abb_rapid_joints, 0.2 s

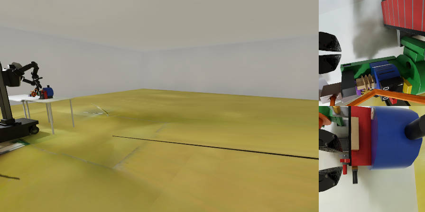R joints 46 -142 -31 -138 -164 -13 -47, 391 -159 255, 34 -3 -94, -9 -100 0, 28. L joints -70 26 -97 -50 18 2 -84, 428 155 85, -48 -23 -85, -84 39 37, 3. Camera -1644 -3842 562, 90 38 -21, 39 -92 0
T_ROB_R: MoveAbsJ [45.5,-142.4,-31.1,-137.7,-163.6,-13.3,-46.9], vmax, fine, tool0;
T_ROB_R: g_MoveTo 28.2;
T_ROB_L: MoveAbsJ [-70.4,25.7,-96.9,-49.9,18.0,1.8,-83.9], vmax, fine, tool0;
T_ROB_L: g_MoveTo 3.2;

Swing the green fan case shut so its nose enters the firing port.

T_ROB_R: MoveAbsJ [45.5,-142.3,-31.0,-137.7,-163.6,-13.3,-47.0], vmax, fine, tool0;
T_ROB_R: g_MoveTo 27.6;
T_ROB_L: MoveAbsJ [-70.1,27.6,-97.0,-53.9,18.2,4.4,-82.3], vmax, fine, tool0;
T_ROB_L: g_MoveTo 2.6;
